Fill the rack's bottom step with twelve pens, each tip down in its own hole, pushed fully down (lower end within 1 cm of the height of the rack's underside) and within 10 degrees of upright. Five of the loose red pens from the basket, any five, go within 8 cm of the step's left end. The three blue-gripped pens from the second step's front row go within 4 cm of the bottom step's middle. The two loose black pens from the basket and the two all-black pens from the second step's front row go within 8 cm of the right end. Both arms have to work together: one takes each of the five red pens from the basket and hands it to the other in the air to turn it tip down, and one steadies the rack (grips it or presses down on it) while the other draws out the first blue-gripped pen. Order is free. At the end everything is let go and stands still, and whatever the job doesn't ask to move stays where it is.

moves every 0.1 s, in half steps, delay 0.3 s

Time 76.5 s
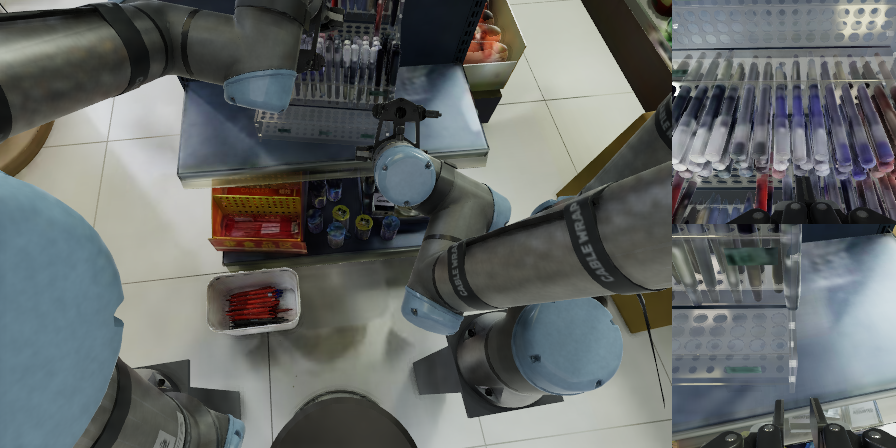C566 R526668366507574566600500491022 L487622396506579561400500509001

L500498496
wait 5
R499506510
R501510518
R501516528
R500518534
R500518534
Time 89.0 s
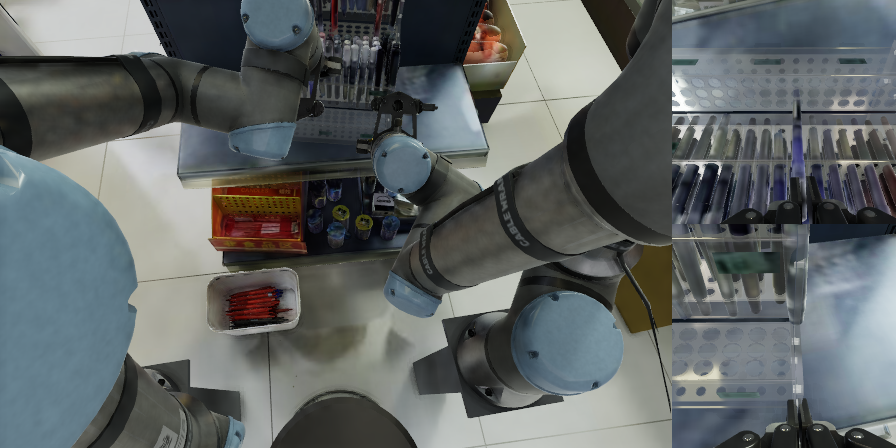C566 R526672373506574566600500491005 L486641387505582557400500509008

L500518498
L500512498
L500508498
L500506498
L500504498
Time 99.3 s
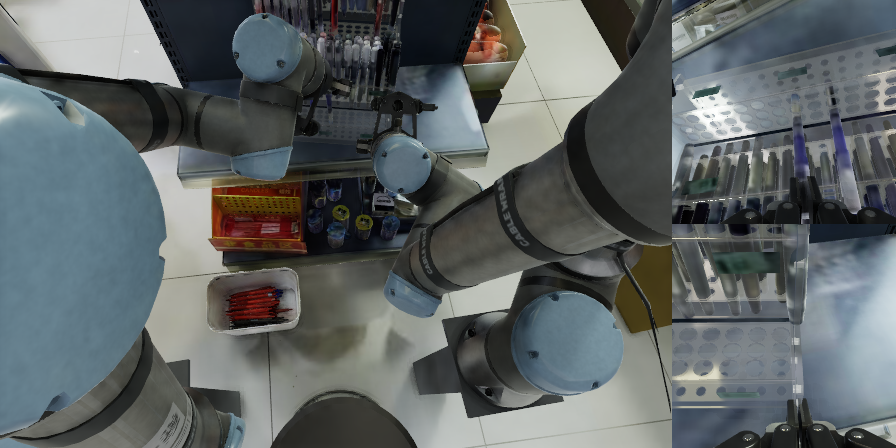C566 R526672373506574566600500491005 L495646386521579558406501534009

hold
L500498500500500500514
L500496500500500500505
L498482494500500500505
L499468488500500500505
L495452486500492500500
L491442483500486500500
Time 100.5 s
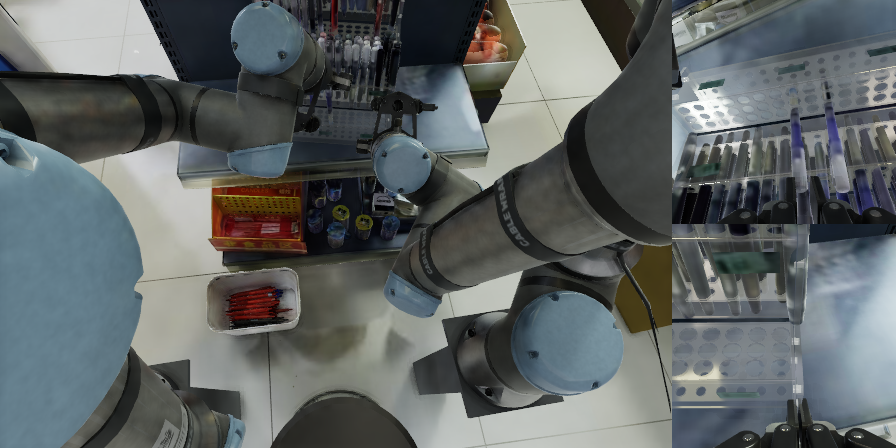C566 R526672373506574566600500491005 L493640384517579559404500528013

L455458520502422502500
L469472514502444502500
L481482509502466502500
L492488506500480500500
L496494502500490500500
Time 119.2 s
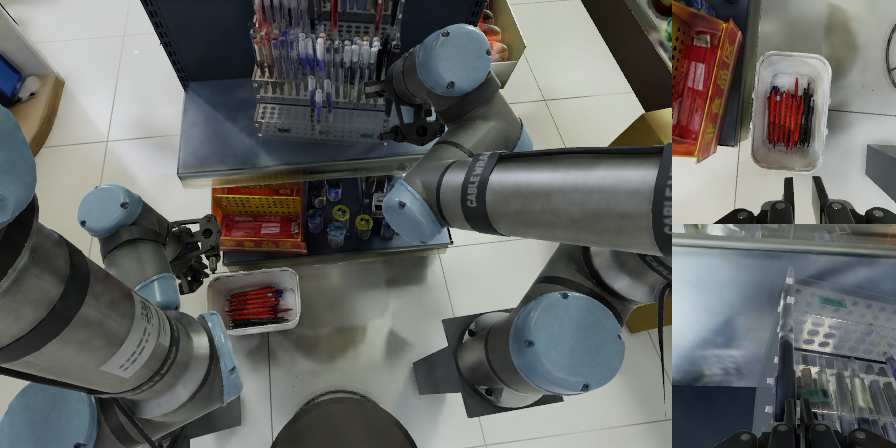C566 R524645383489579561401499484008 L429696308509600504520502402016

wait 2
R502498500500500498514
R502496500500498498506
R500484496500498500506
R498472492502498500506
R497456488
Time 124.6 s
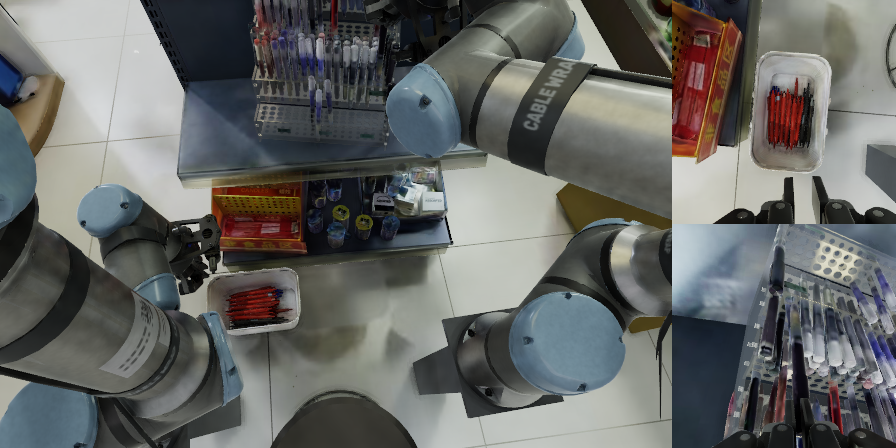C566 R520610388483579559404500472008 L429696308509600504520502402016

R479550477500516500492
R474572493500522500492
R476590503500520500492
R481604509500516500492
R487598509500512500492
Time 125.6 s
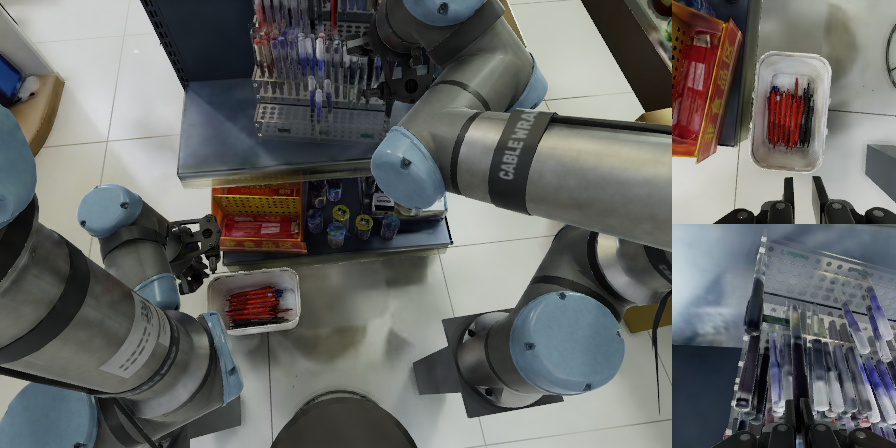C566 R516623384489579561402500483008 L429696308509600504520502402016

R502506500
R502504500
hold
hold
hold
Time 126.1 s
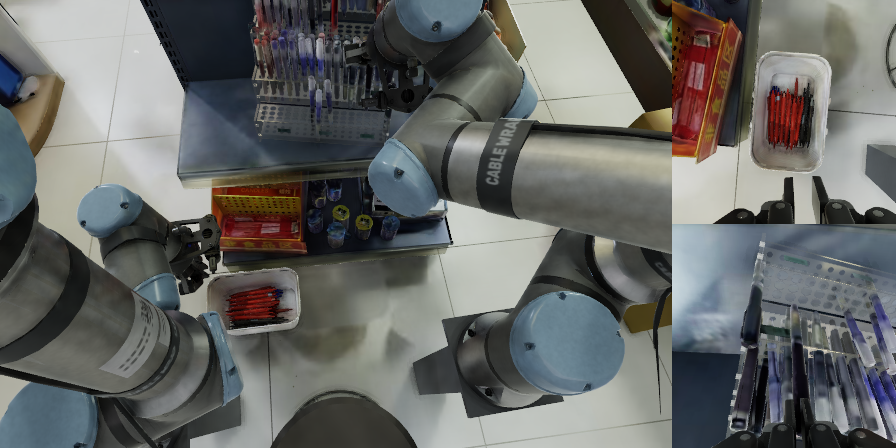C566 R516627384489579561401500483008 L429696308509600504520502402016

hold
R500512500
R500526500
R500544500
R500558500
R500568500
R500574500
R500572500
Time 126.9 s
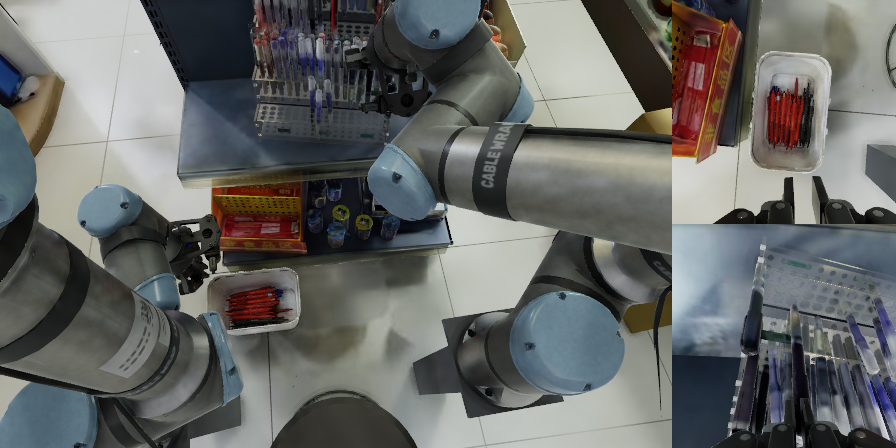C566 R516630384490579561401500483008 L429696308509600504520502402016

R500568500
R500558500
R500552500
R500536500
R500524500
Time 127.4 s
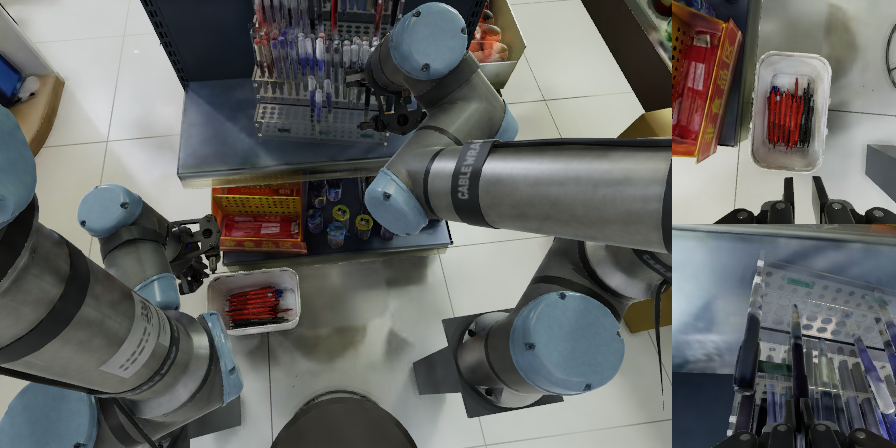C566 R516640384490579561401500483008 L429696308509600504520502402016

R498514500
R498506500
hold
hold
hold
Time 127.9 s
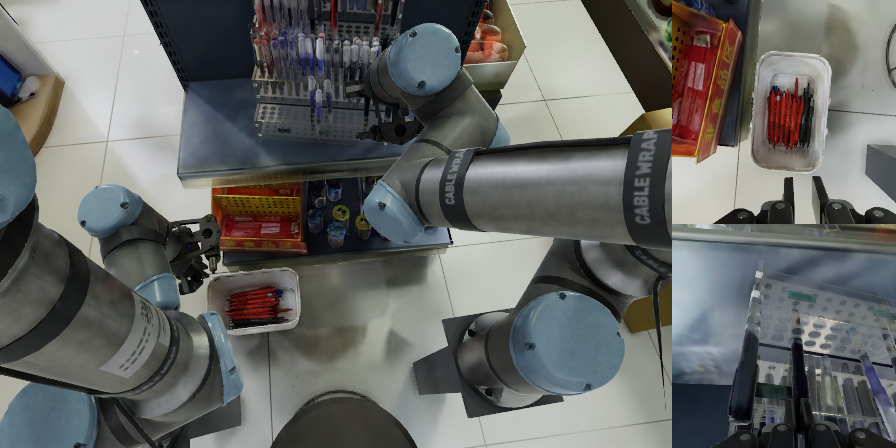C566 R516645384490579561401500483008 L429696308509600504520502402016

hold
R500498500500500500514 L500500500500500500507
R500496500500500500508 L500500500500500500507
R500480496500500500508 L500500500500500500507
R499462490500500500508 L500500500500500500507
R499442486 L498528502
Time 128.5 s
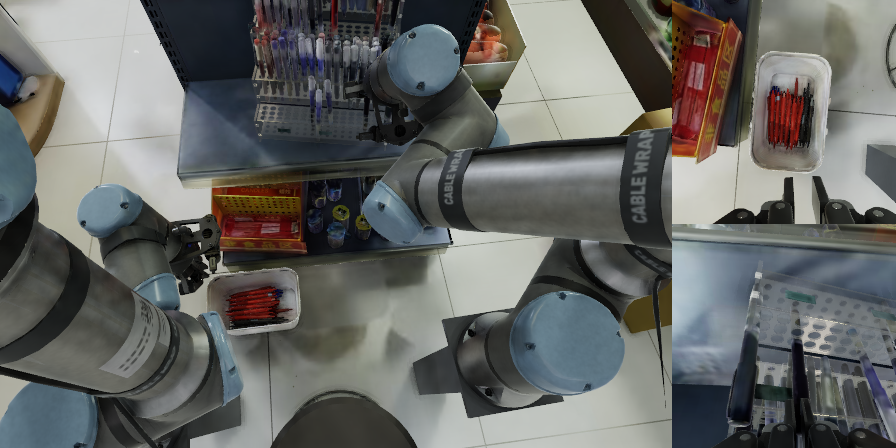C566 R516645384490579561401500483008 L429696308509600504520502402016

R497428482 L498554504498502502500
R498430470496496504500 L496608504496504504500
R500438458491492510500 L496652504494506506500
R501458436483482517500 L494690506492508508500
R504476416477476525500 L492714506489508509500
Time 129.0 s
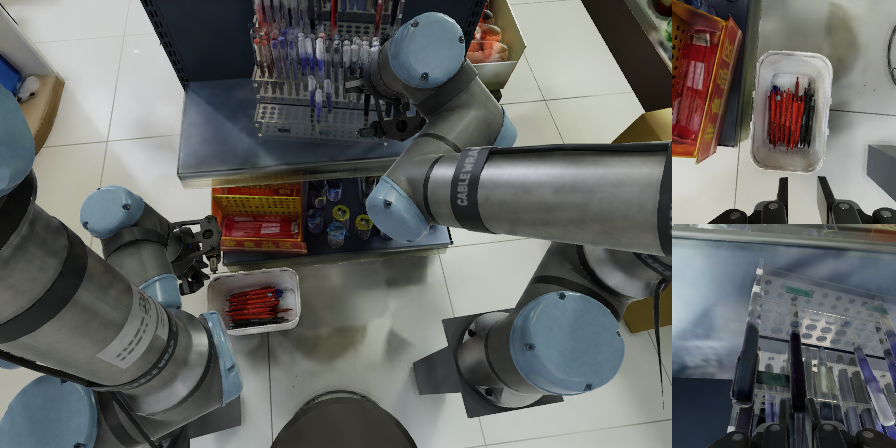C566 R516640382490579560401500483015 L429699308508600504520502402023

R516500397466464536500 L488730503489508509500
R524518381456456544500 L484738501491508510500
R538538384449450551500 L476734501492508508500
R548552388447446555500 L470728500494506506500
R560564397445444559500 L468702498494506504500
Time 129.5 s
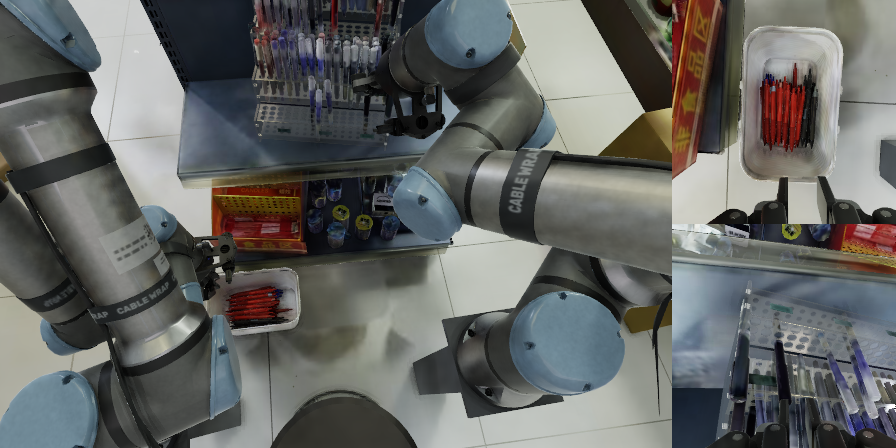C566 R517635371474584548405486472015 L427730310504600498516498401023

R567572401445444561500 L466678500496504504500
R565568413449448557500 L470640498
R562560425453454554500 L476608499
R549546443462464544500 L484570499
R538534458470472536500 L490542499
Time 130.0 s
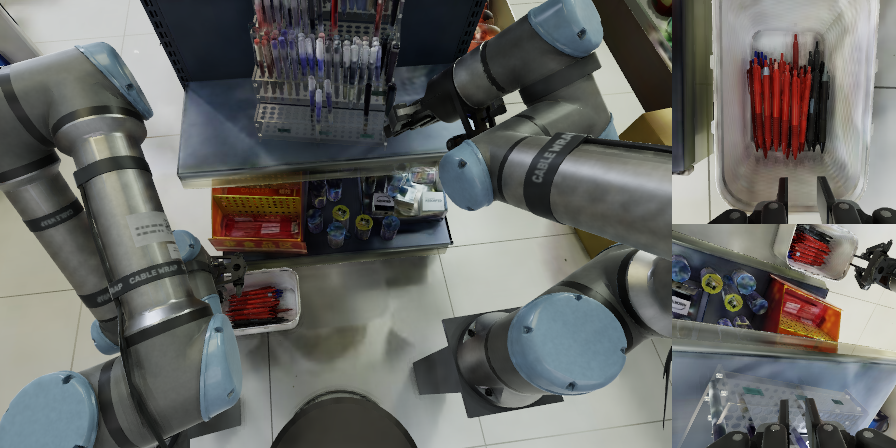C566 R524644356445582514422455457015 L423758311502600495514495401023

R525520475481484525500 L494522500
R515510487489490515500 L496512500
R508504494494496508500 L498506500
R504500498
hold
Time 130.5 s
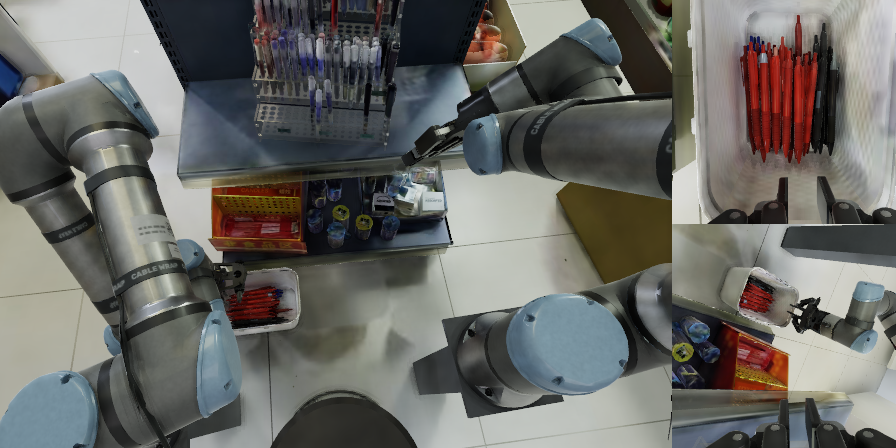C566 R531652347428569488442432456015 L421769311501600495513495401023

hold
hold
hold
hold
hold
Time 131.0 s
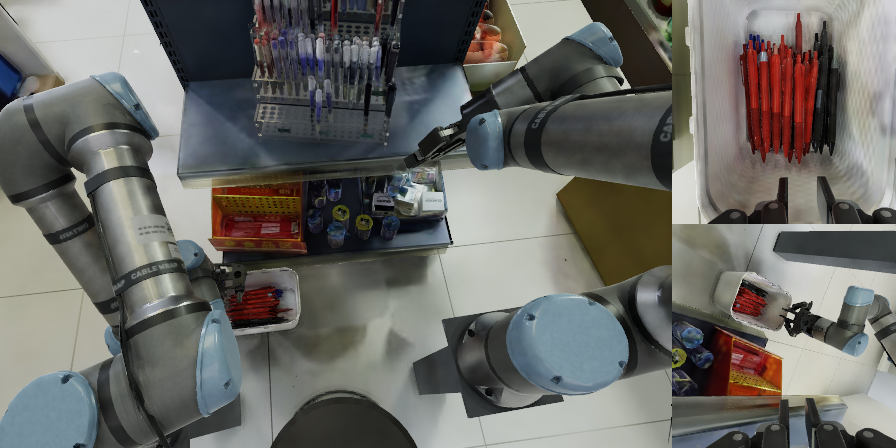C566 R532652346427567485444429456015 L421769311501600495513495401023

L510524499498500500488
L522550497498500500488
L534584494496500500488
L547610490
L551626489494500500500
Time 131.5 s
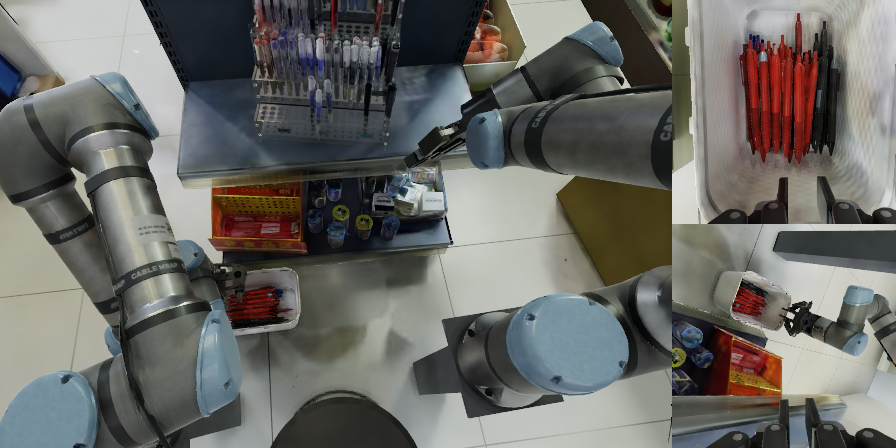C566 R532652346427567485444429456015 L421770311501600495513495401023

L555632489
L547622490
L536612492496498500500
L524590493
L516572495
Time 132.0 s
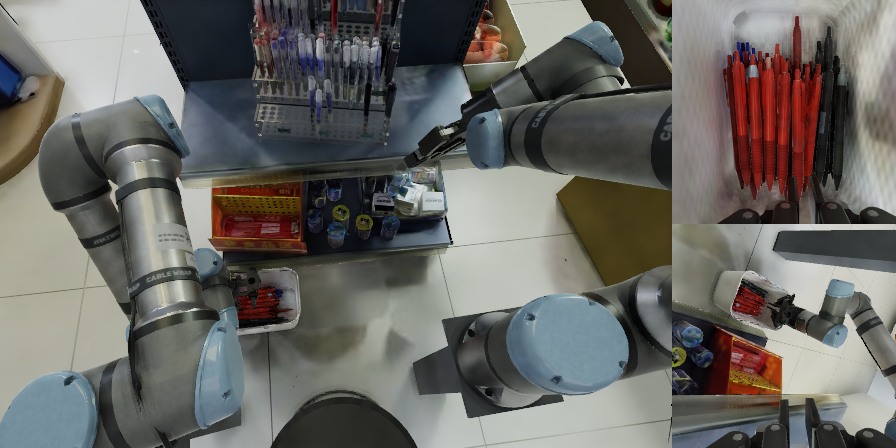C566 R532652347427567485444429456015 L428787310501600493513493401011

L508550494
L506534494
L504524494
L502518494
L502514494
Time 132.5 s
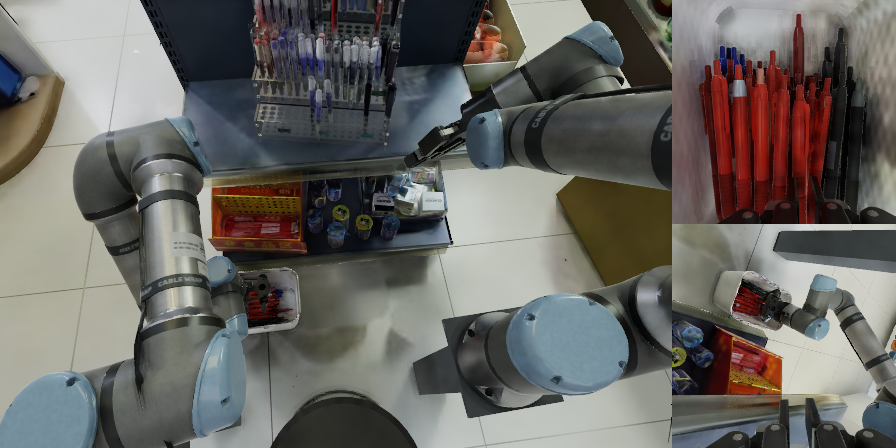C566 R532652346427567485444429456015 L431799309501600492514492401011

L502512494
L502508496
L500506498
hold
hold
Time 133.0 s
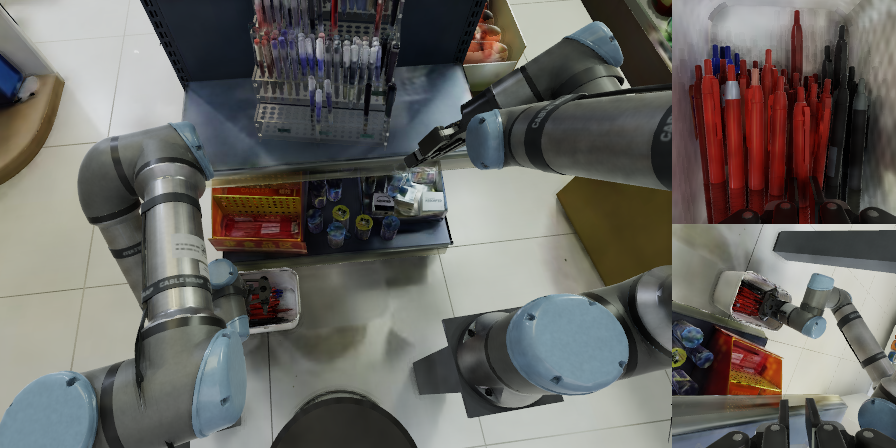C566 R532652346427567485444429456015 L431801308501600491514491401011

hold
hold
hold
hold
L500498500500500500488
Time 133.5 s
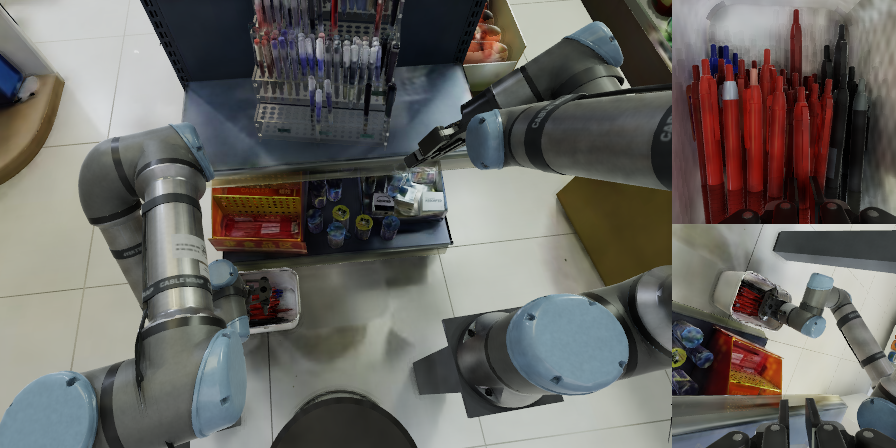C566 R532652346427567485444429456015 L431801308501600491514491401011

L500498500500500500488
L500498500500500500488
L500498500
L500498500500500500491
L500498500500500500491
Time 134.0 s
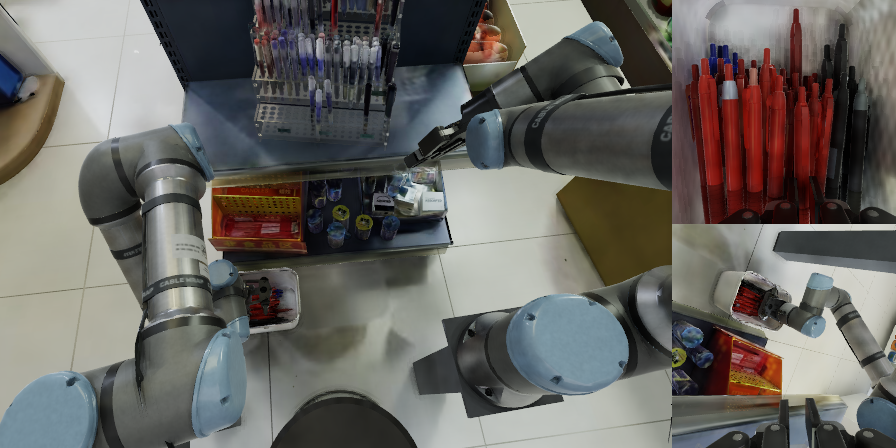C566 R532652346427567485444429456015 L431801308501600491514491401010

L500498500500500500491
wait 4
R500500500500500500528 L500480502
R500500500500500500528 L500458504
R500500500500500500528 L504418508
R500500500500500500528 L505384512504500500491
R500500500500500500513 L513344517508500500491
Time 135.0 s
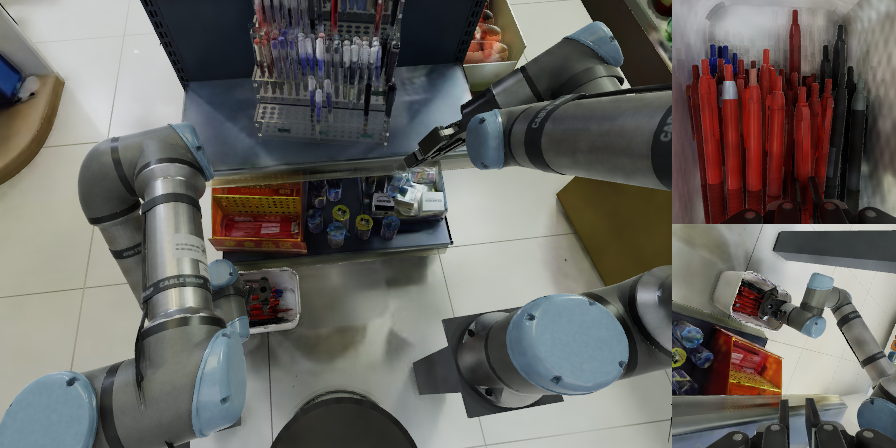C566 R532652346427567485444429456015 L431800308501600491514491401009

L519312519510498499491
L533292518514494495491
L543280514515490489491
L561278511517486483491
L576278508517482479491
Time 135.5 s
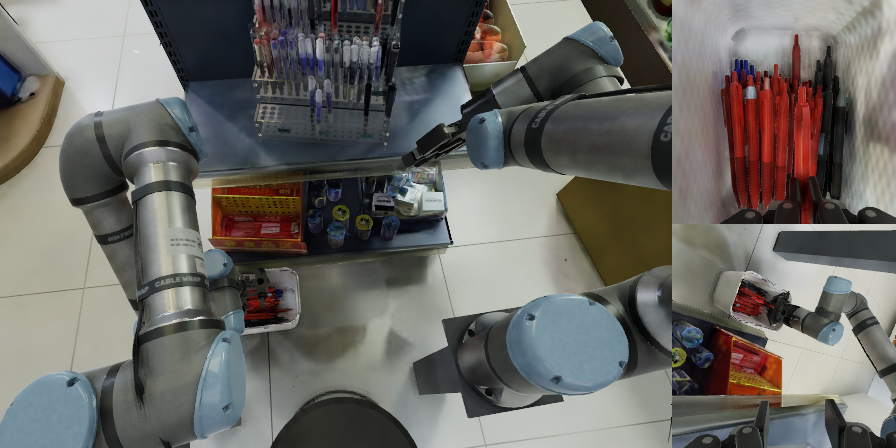C566 R532652346427567485444429456044 L432782310501600494514494401009

L596284511519480473491
L609290516520478469491
L629304523520476465491
L643314532518474463491
L656326536516474461491
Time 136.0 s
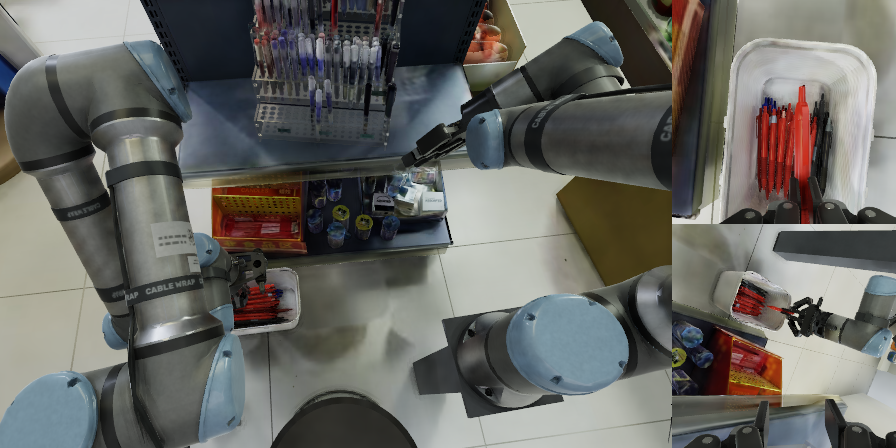C566 R532652346427567485444429456044 L441749313510599503521501402009

L664332541516474461491
L670338543516474461491
L674340545516472459491
L676340547516472459491
L676340547516472459491
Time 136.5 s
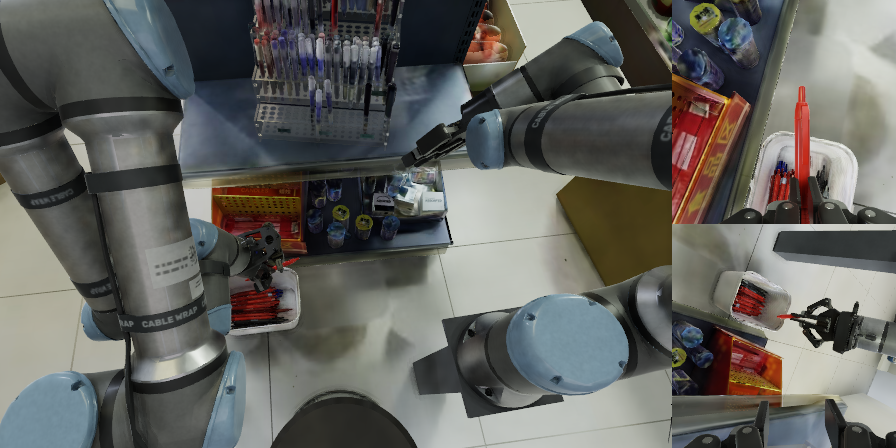C566 R532652346427567485444429456043 L465718320529594517536506407009

L676340549516474459491
L676340549516474459491
L676340549516474459491
L674340549516474459491
L663344555514478465491
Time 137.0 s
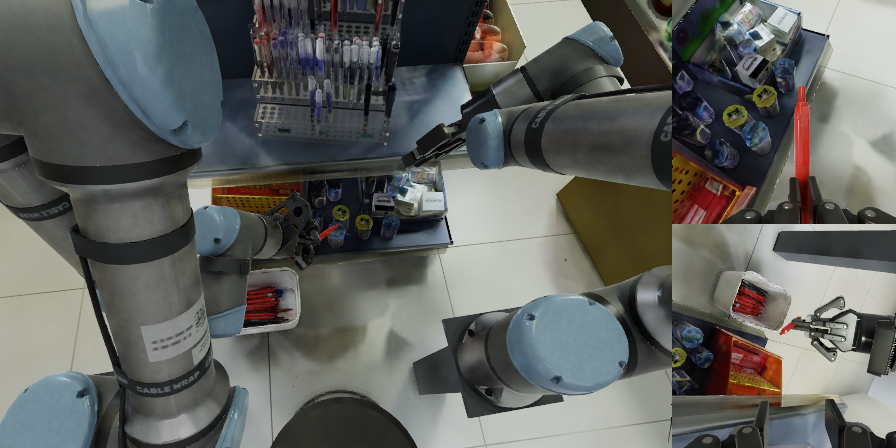C566 R532652346427567485444429456043 L488697327543586529549505413009

L651350558511482473491
L629366559507488480491
L609380558505494488491
L584404549502496494491
L564424539
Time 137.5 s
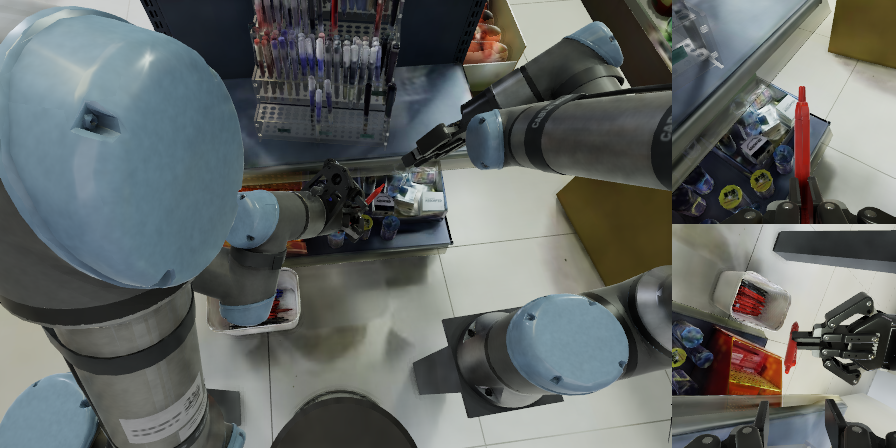C566 R532652346427567485444429456043 L513674335553574542560501420009

L541448526
L525468517
L514484509
L508492504
L504496502
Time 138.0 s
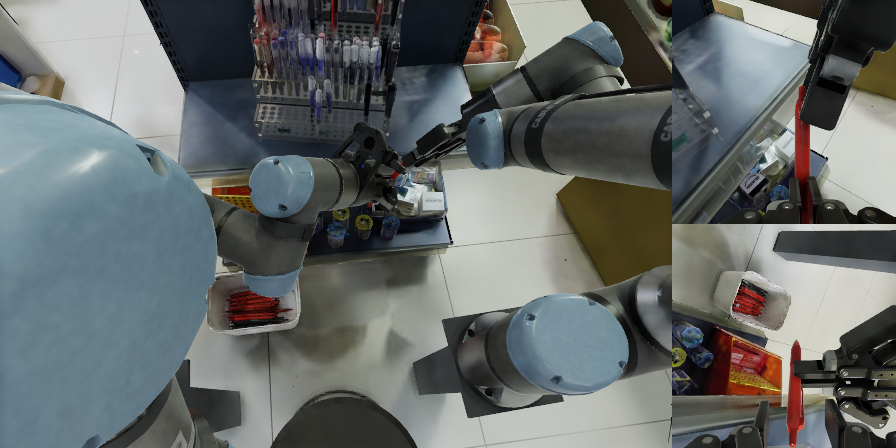C566 R532652346427567485444429456043 L525660342555571544562500422009

hold
hold
hold
hold
hold
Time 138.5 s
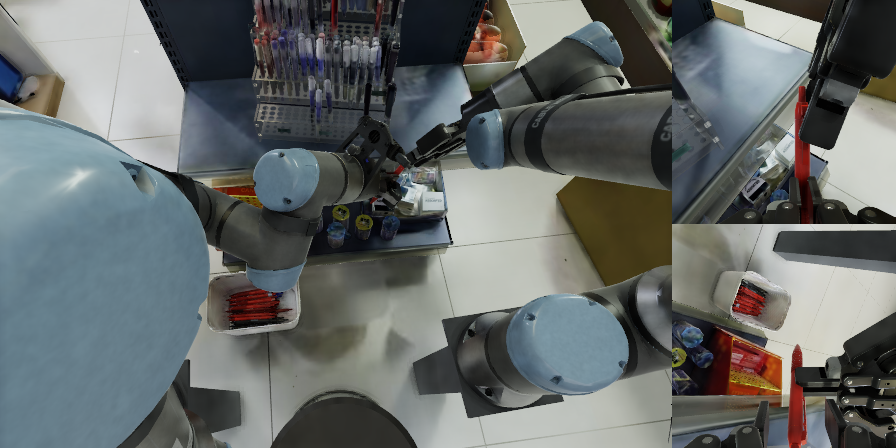C566 R532652346427567485444429456043 L526659343555571544562500422009

R500502500500500500460
R500502500500500500460
R500502500500500500460
R500502500
R500502500500500500471
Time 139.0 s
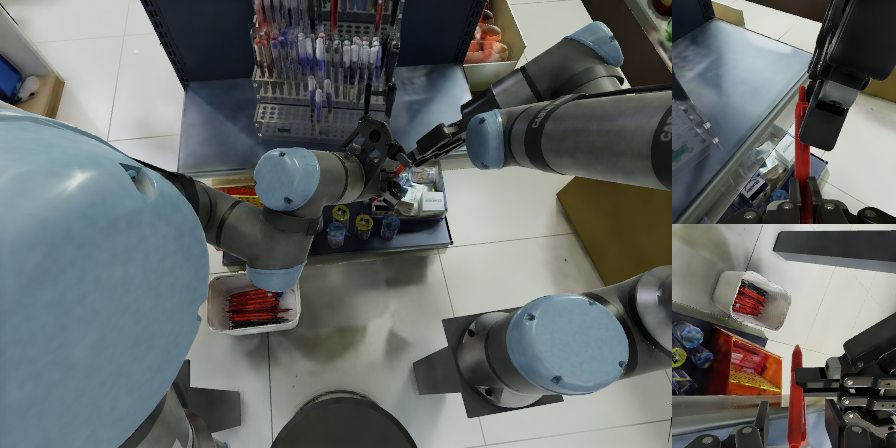C566 R532652346427567485444429456043 L526659343555571544562500422009

R498502500500500500487
R500502500500500500490
R500502500500500500490
R500502500500500500490
hold
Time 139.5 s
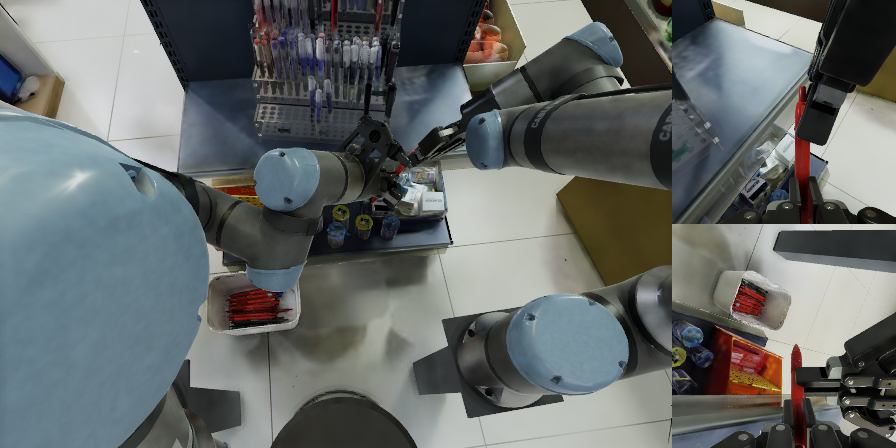C566 R532652347427567485444429456010 L526659343555571544562500422009

L500500498500500498515
L500500498500500498515
L487500487500500498515
L473500477500500500515
R477490509504506492490 L448506465498502502506
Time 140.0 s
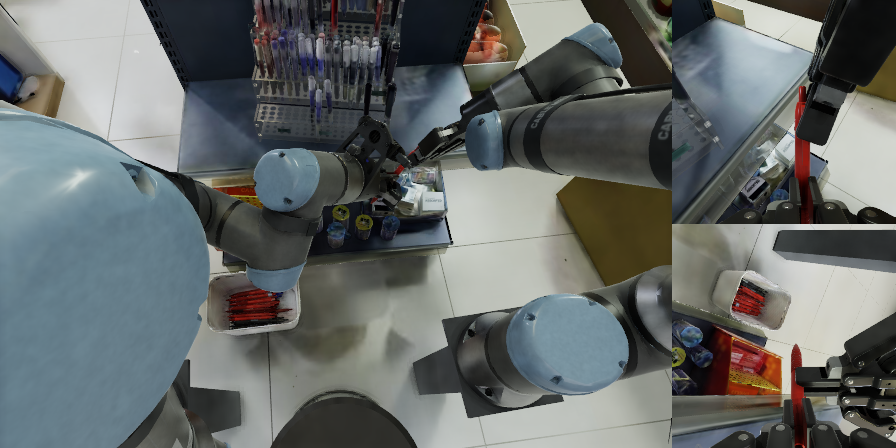C566 R532652346427566485445429456010 L526659343555571544562500422009

R453480516507512484490 L430508454498502506500
R408460531512524467490 L412524451495506512500
R372444543516532455490 L402538451493510518500
R341428554521542443490 L377560447489516525500
R318418562525548437490 L353580444484522533500
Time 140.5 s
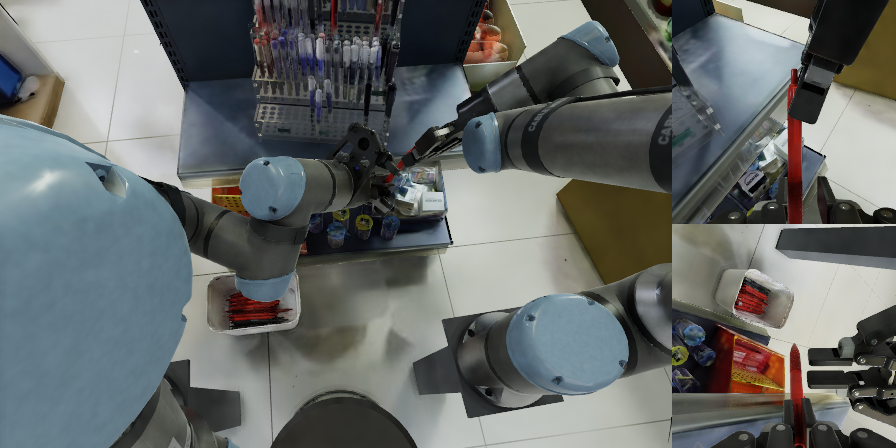C566 R529652347429569487442431457009 L521659339555571543562500421024

R306408568527550435490 L333594439482528539500
R302404568530552433490 L319604434480530543500
R312406562529548437490 L311608430479532547500
R325412555527544441490 L308610428477532547500
R349424548525538449490 L304612425477532549500
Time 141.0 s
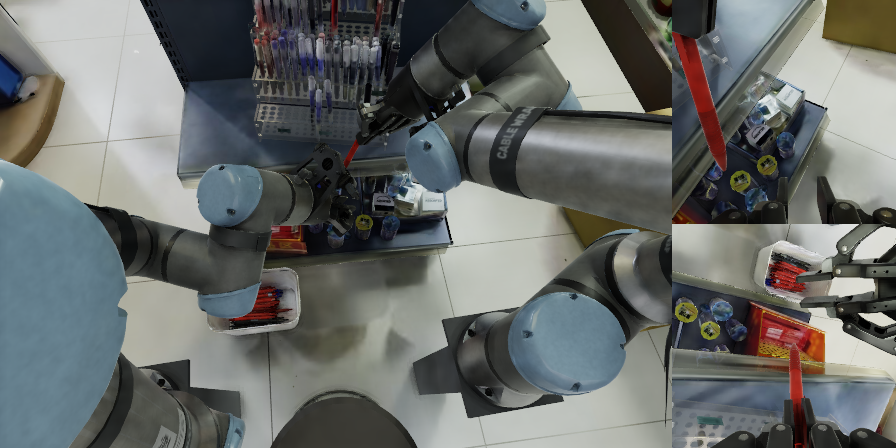C566 R507643355453588506416458466009 L502668331548581535554504416024

R370436543520532455490 L304612425477534549500
R395450552516528463490 L308608426477532547500
R412462563514522469490 L316604428478532545500
R440478579509516478490 L335592435480528539500
R459492590507512484490 L355582442482524535500
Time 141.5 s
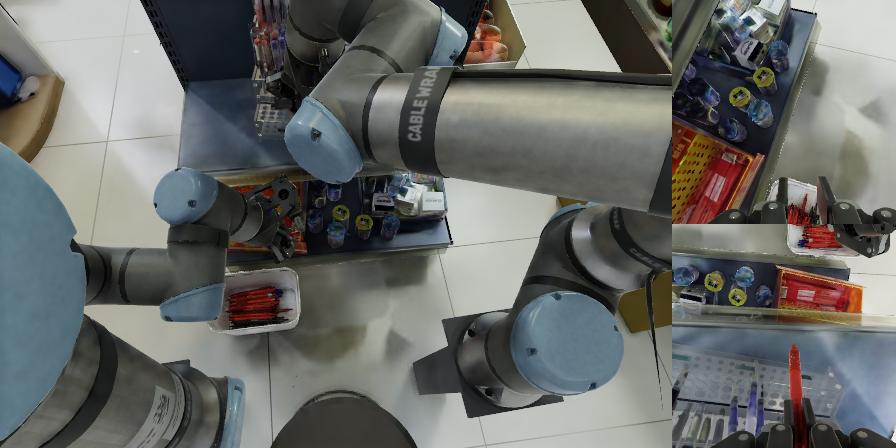C566 R482632364484595525402489483009 L473685321531593519538506408024

R481504601505508490490 L386564454487520527500
R494512612502504494490 L412550465489514521500
R501514600 L441532475493510514500
R503514588 L463520484495506510500
R503510560 L478512491496504506500
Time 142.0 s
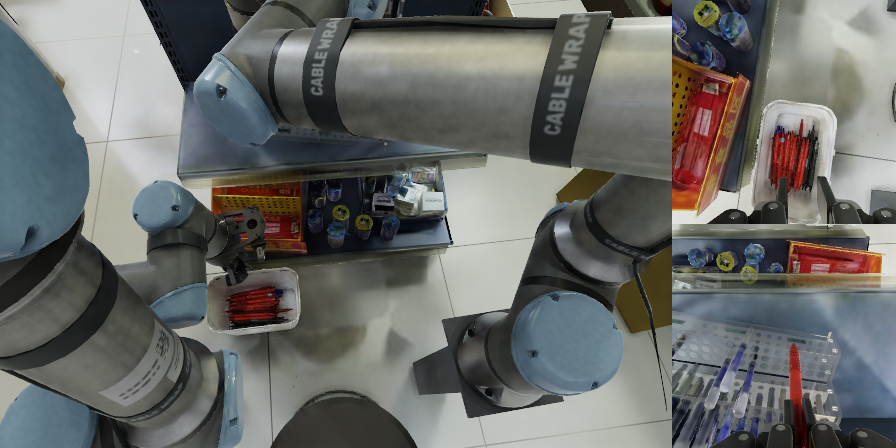C566 R473629376498595531400501491009 L449698313513599507524504403024

R502506538 L488506493
R501502522 L494504496
R501500510 L496502498
R500498506
hold
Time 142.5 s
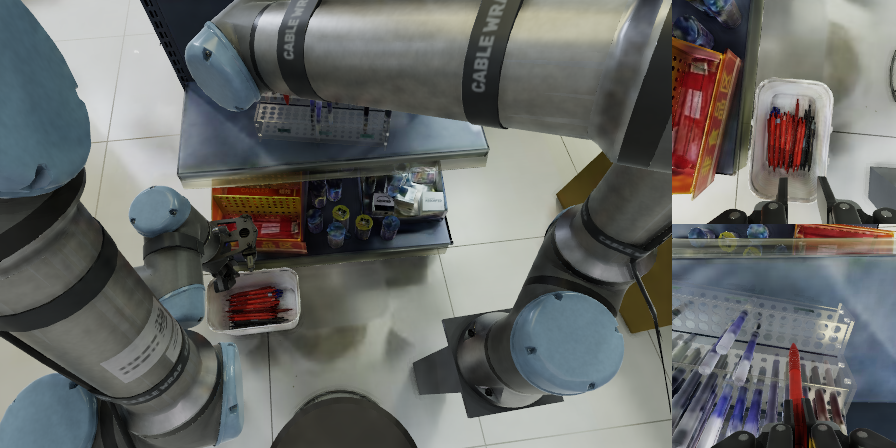C566 R474631387499595531400502491009 L444701311509599504521503402024

hold
hold
hold
hold
hold
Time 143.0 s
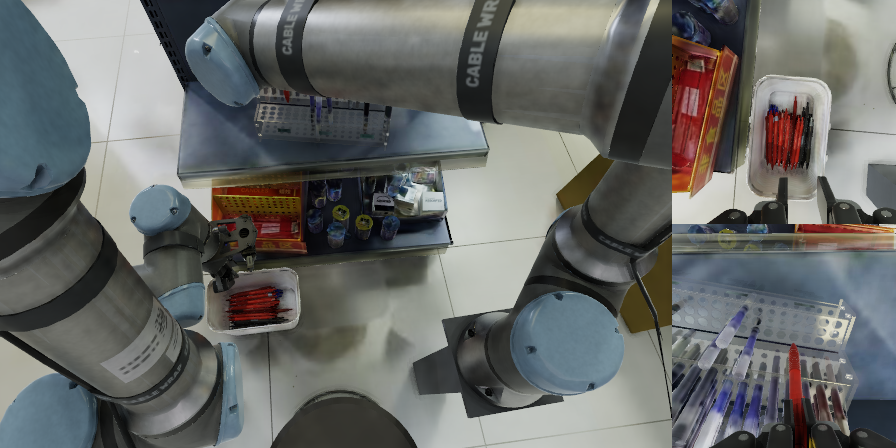C566 R474631388499595531400502491009 L443701310508600503520502402024

R500512500
R500522502
R500538502
R500552502498502500490
R500562502
R500566500
R502570500
R502570500
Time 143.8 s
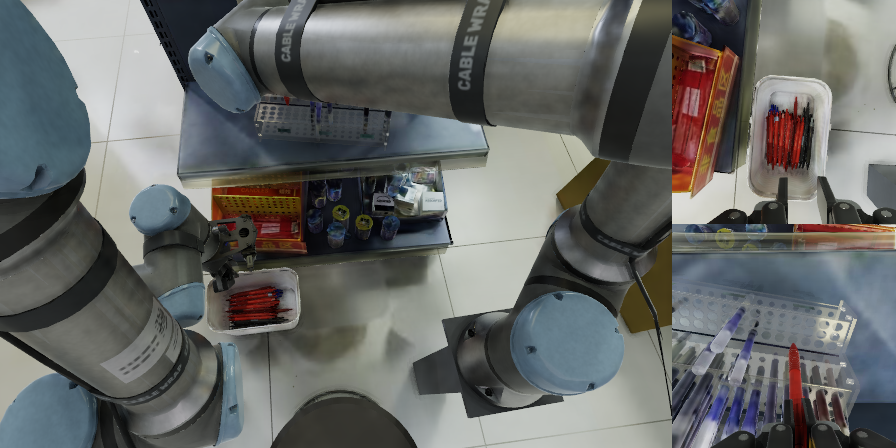C566 R473635389499595531400502491009 L443701311508600504520502402024

R502564500
R502558500
R502550500
R502544500
R502532500
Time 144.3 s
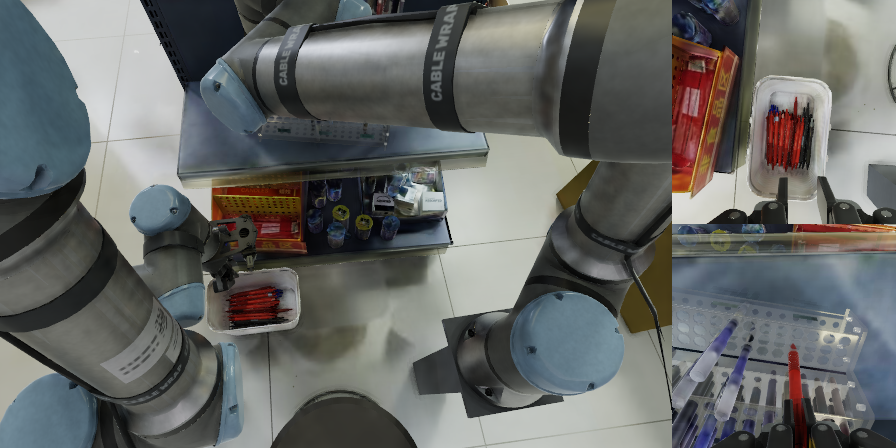C566 R473645389499595530400501492009 L443701310508600504520502402024

R502522500
R502514500
R502508500
R502506500
hold
